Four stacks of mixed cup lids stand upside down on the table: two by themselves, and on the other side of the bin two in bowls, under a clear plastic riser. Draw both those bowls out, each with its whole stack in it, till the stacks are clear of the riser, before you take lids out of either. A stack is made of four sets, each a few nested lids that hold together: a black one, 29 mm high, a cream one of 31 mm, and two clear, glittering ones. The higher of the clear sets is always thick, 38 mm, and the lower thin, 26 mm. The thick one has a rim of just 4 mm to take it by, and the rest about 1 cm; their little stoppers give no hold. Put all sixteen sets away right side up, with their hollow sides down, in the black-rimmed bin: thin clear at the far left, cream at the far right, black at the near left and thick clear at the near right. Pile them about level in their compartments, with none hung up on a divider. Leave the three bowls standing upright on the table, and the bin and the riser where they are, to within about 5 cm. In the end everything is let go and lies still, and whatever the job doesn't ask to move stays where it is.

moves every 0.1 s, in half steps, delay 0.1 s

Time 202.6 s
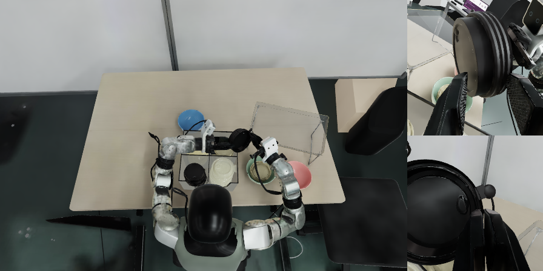C559 R545699369443501582582490557003e579725296 L526699358598513515520450416035e462715328

R502500500500500500517
R502500500500500500517
R511494485500500500512
R520490469
R520492469488502495500 L488508503511502513490
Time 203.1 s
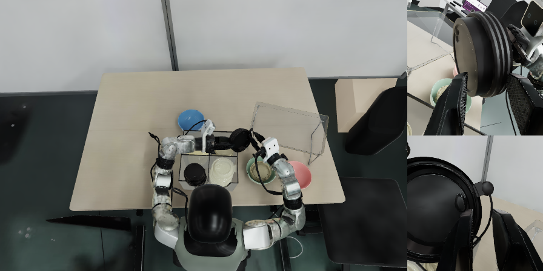C559 R547699368444501583582491556018e580724296 L527698358598512515519450416035e461715328

R515496477477504489500 L478516503520506529490
R513512487467508486500 L460526502526506541490
R518528491463508488500 L452536497524506543490
R522542493461508488500 L441540491526506541490
R524550495461508488500 L439538487526506541490
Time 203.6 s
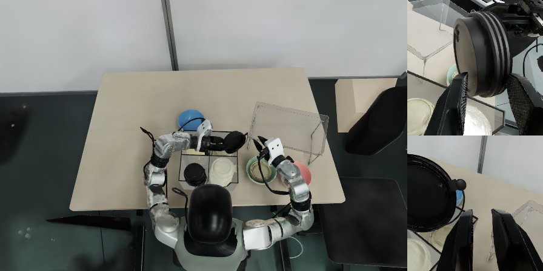C559 R551700364448520583584493554018e583717295 L520700357595529512522467408034e455707328

R526560497463508488500 L437536485528506541490
R528566499463508488500 L437534483528506541490
R532572498463508488500 L437534483530506538490
R538578498463510486500e509472485 L437532483530506538490
R544580500467512486500e507474484 L443530485530506536490
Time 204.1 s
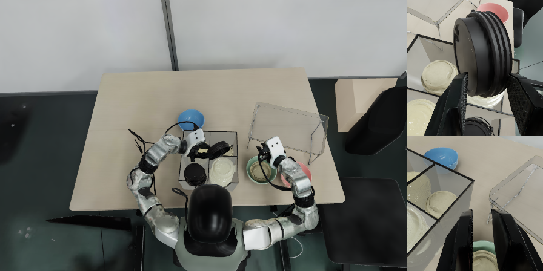C559 R556713363456546577587499550018e585711294 L506706352584553515521494402034e445701322

R542580500467510486500 L445528487528506535490
R526556501478506493500 L464518494521504525490
R534556500479508489500 L466518498521502523490
R536560500477508489500 L464520498523502525490
R536554500479508489500 L464518500521500523490
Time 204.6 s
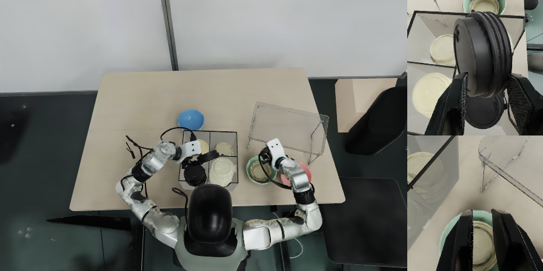C559 R563729363464565567589502545018e586708293 L498711347572567519513514402034e438698316

R538558498479508489500 L468520500521502525490
R540560496477508487500 L470520500523502525490
R534550498481506489500 L470516504523500523490
R530546498481506489500 L476516505521502521490
R526542497483506491500 L480516507519500519490
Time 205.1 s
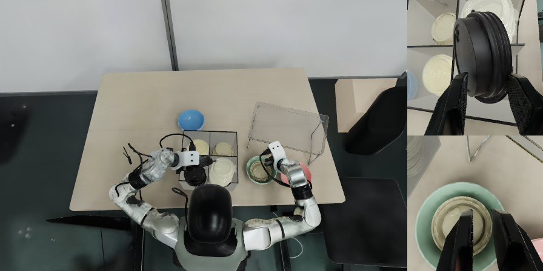C559 R570741362472578556591503541018e585708295 L492716344560575526504530405034e435696311

R524536499483506491500 L482514507517500517490
R522532497486506493500 L484510509517498515490
R518522497490504495500 L485506513513496509490
R516518497490504495500 L487506513513496509490
R512512499490504495500 L489508515515496511490
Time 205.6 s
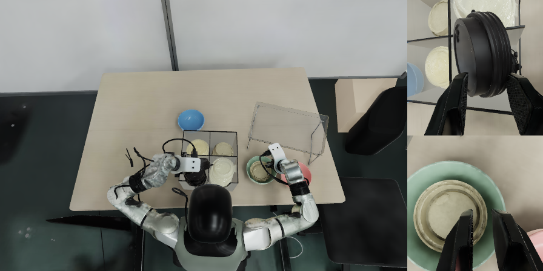C559 R573749361477585548592503538018e584709298 L490719343553579531496538408034e434695310

R512512501490506495500 L489510515515498513490
R512516497488506493500 L489510515515496513490
R512514497488504493500 L489510515515496511490
R512512497490504495500 L491508515513496509490
R512506499494504496500 L491502515510496505490
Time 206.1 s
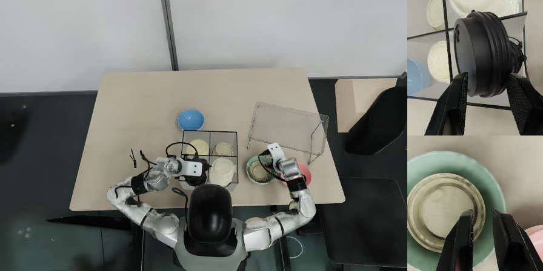C559 R575752360481589541593503536018e583709301 L490721342546581536490545411034e434695310

R508502502 L491498515508494502490
R504496504 L493496514506494500490
R502496504 L493496514504494500490
R502494504 L495496514504494500490
R502494504 L495498512502494500490
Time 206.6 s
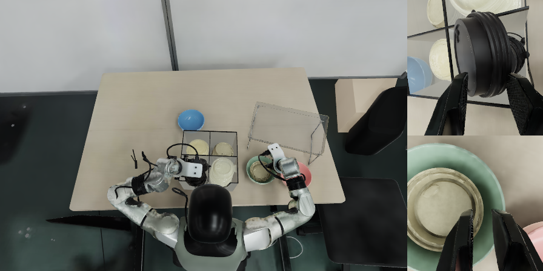C559 R575754360482590539594504535018e582709302 L489722343544581538489547412034e434695310

R502494504 L496500506
R502496502 L498500504
hold
hold
hold
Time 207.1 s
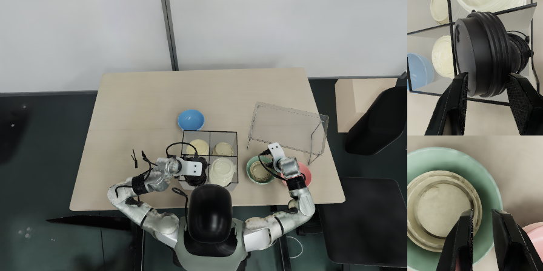C559 R575753360483590540594503534018e582709302 L489722344544581539491547412034e434695310

hold
R502516500 L500528504
R502532502 L500558506
R500540504 L502574506
R500536504 L504552504504506500490
R502532502 L504532504506506500490
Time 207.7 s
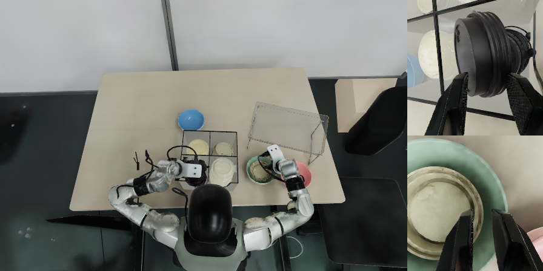C559 R575758360482590539594504535018e582711301 L488731345543581539493546412034e433699310

R502520502502500498483 L504514502504504500490
R502512502502500498483 L502510498
R500508500500500500494 L500504498496502500514
R500506500 L500502500
R500502498 L500500500498502500508
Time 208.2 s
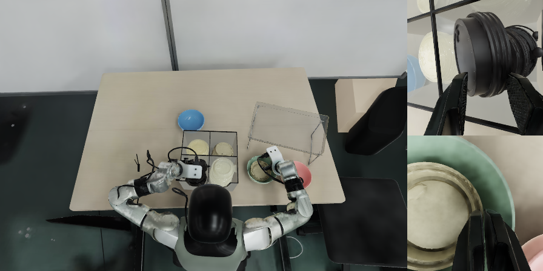C559 R576760361483590540594503535003e582712301 L488734347544580540492549413040e433700309

R500498498
R500468498 L496484494
R500438496 L487472489
R488418509506494504498 L497462488491500490500
R475420517513488509498 L511462489481500479500
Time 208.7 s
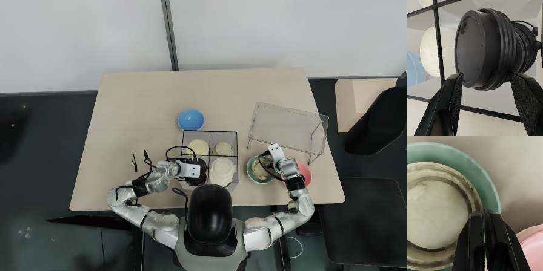C559 R577754361484590541594501534003e582710302 L486732346543580541492548413043e432699308

R477444515513490509498 L516470495481500479500
R475446519512490507498 L524468503481498477500
R465438528517490509498 L534464506479498473500
R469444526515492509498 L530468506481498477500
R469448522515494509498 L530466508481496477500
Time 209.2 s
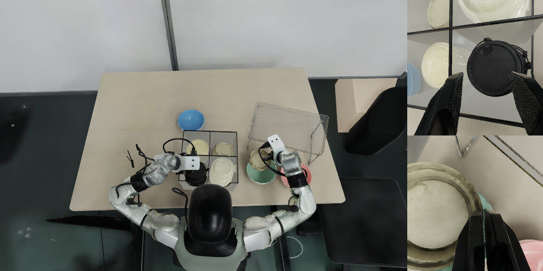C559 R571740367477584549591501541003e582704303 L491725347555578530501536407043e434699310

R461440524519494511498 L539462510479496475500
R463444522517494511498 L534466508481498477500
R461442520519492511498e498482504 L535466510479496475500
R459436520523492511498e498482504 L539460512479496473500
R463446516519492511498 L536462508483498477500
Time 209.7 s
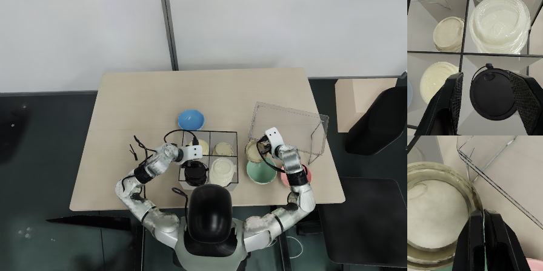C559 R565728371470575558589501545003e581702305 L498719351567571522509522403043e438700316

R461442512521492513498 L537460510481498475500
R452430511527490515498 L543456510476498469500
R448424507533490516498 L549448511472498463500
R450428501535490516498 L545446512472496463500
R456436494533490516498 L541448510474494463506
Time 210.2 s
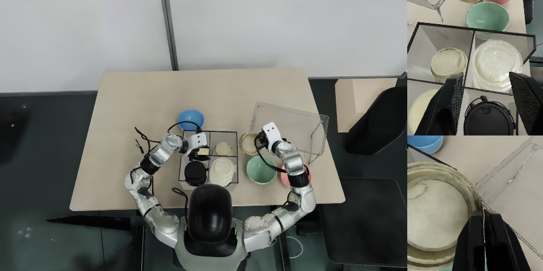C559 R557716374462561570587499548003e581702305 L507711355579559513515502401043e445701323

R458436492535488518498 L540450508474496463506
R461442488535490518498e513518475 L536452504474496461507
R463446486537490518498e513522473 L532456504472498461500
R465450482537490516498 L528456501474498461506
R469452484539490518498 L526458499474498461505
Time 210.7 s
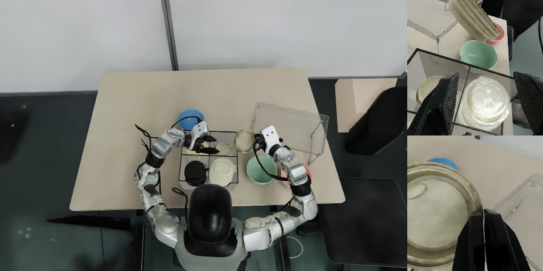C559 R551706372453540579585496552003e583707300 L514704359591540509519477405053e451704326

R473458483539490518498 L522464495474498461505
R477460485539490516498 L520464493476498461500
R483464489539494514498 L518466491476498461500
R485470491539494514498 L516468491476498459500
R490478495526496509498 L511472489486500471500
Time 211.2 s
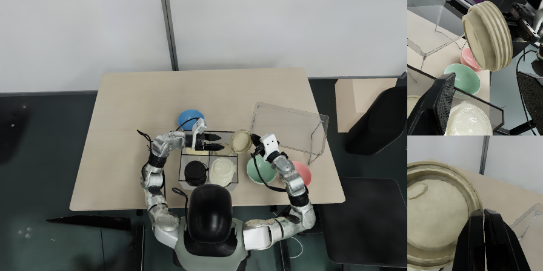C559 R546701369446513583583493555003e584716295 L518702360598517509516453413058e454711327

R496482498516498503498 L505472488497504484500
R498488498506498500498 L503472488506504492500
R498494498 L505478486504506494500
L505480486504506496500
L505482486504506496500
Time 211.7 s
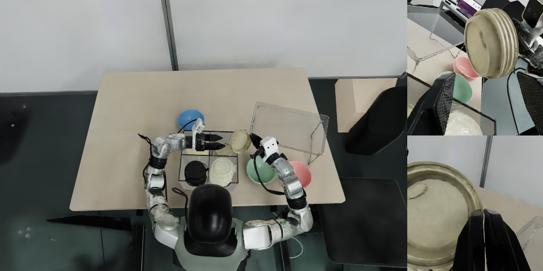C559 R545699369444505583582490556003e583719294 L518701361599510510514447416058e455714327

L503484490504504496500
L502490494
L500494498
hold
hold
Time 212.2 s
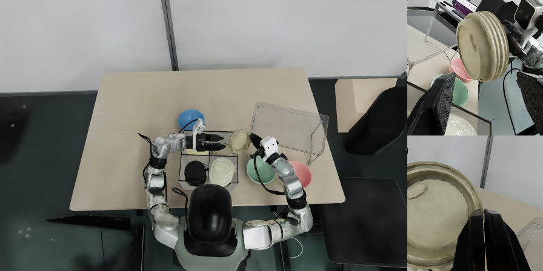C559 R545699369444504583582490556003e583719294 L519699359599508508511448415058e455714327

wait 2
L524498497496492502500
L546496494494486504500
L544496490494492504500
L526502495496496502500
L510506499498498502492
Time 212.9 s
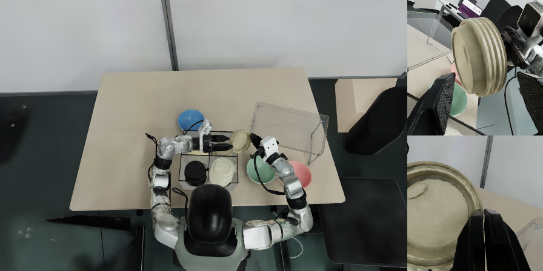C559 R545699369444505583582490556003e583719294 L525698358599509514516447417058e459715328

L508504498498500500492
L504504500498500500460
L504504500498500500460
L502504500498500500463
L502504498498502500466
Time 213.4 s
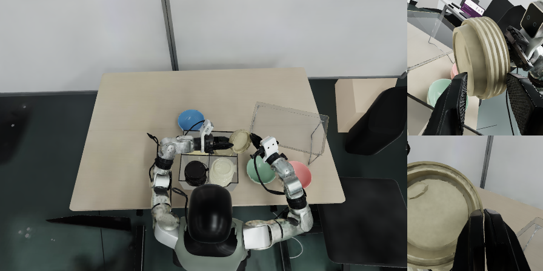C559 R545699369444504583582490556003e583719294 L526698359598510515518446417035e460716328

L502502498498502500466
L502502498500502500466
R500500498500500500516
R500500498500500500516
R509494483500500500512
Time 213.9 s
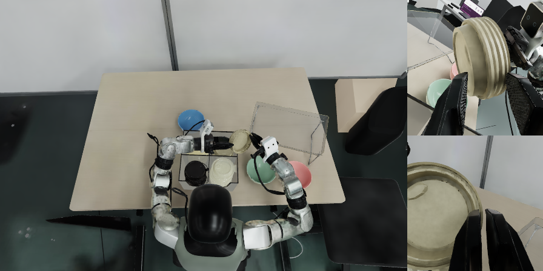C559 R546698369444504583582490556011e583719293 L526698358599509514517446418035e460715328

R516488469
R524484467494502500500 L498506506511500513490
R525482475490506503500 L495510510521502527490
R525488487486508503500 L493518512530504536490
R528494497484510505500 L489526517530504538490
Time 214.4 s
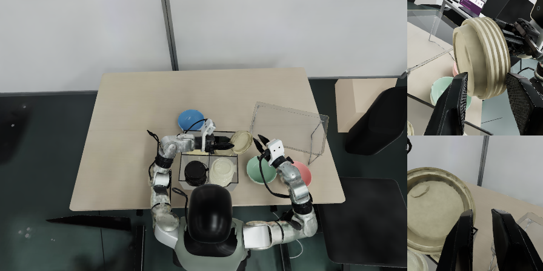C559 R550696364446507584584491554018e585717290 L526698358598516512518454413035e460712329

R534498506484512505500 L489532519528502537490
R535498510484512505500 L487530521530502536490
R537500516484512505500 L487530523530502536490
R539504520484510505500 L487528523532502536490
R541510524484510505500 L485528525532502536490
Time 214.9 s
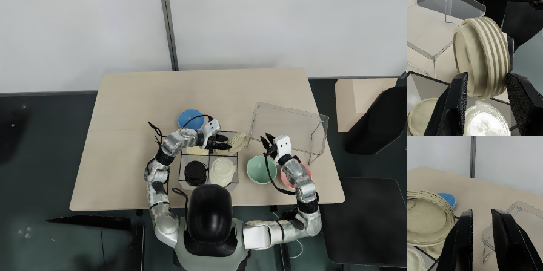C559 R557694366453514587588498547018e586711290 L525703360591539513522481404034e459703329

R543510526484512505500 L483528527532502536490
R548510528484514505511 L483528527534502536490
R550512527484512505511 L483528529534502534490
R550516527486512505514 L483526529534502534490
R550518527488512505509 L481524529534502534490
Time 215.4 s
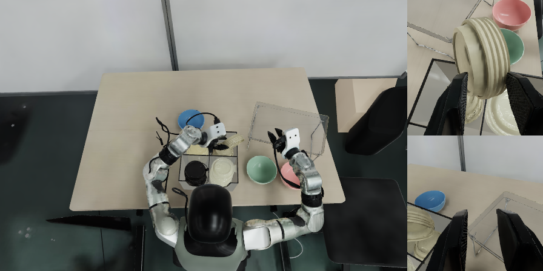C559 R566695371459521589591506540029e586707292 L523709363579558520519509402034e460697329

R549516525492510504513 L481522529534502534490
R551514523496510504509 L482522531536504534490
R549514519502508504512 L484520531534502534490
R543510516506506506508 L485518527532502532490
R531506512506502506505 L487512521525500523490
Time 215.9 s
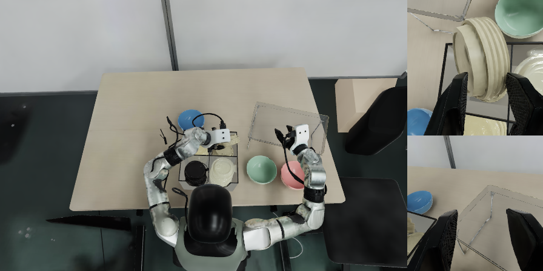C559 R576699375464523591593511534048e586705294 L521715367563571531508534406034e461694329

R520506507508500504500 L489512519523502521490
R514504503510498503500 L491508520525502521490
R508500502512498503500 L489508523525500521490
R506492502510500501500 L493508518523500519490
R502494500 L493506516523500519490
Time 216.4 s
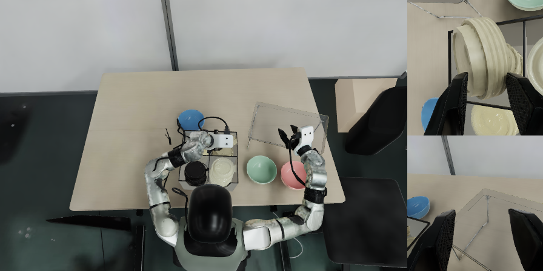C559 R580700377463516592593513535050e586708293 L519720369552576539497548412034e462693329

R500496500 L495506516523500519490
L493504516521500515490
L495498514515498509490
L495490512510496501490
L495488512508496500490
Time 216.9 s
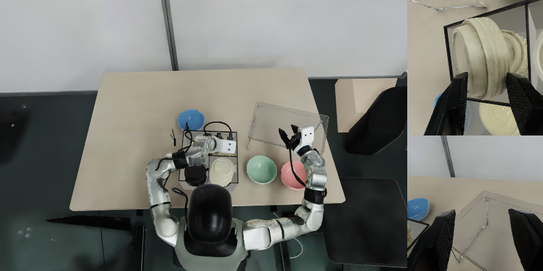C559 R580700377463515592593512535050e586709293 L519723369544577546488555418034e463692329

L497488512506496498490
L495488514506496498490
L497488512504496498490
L498492506
L500494504
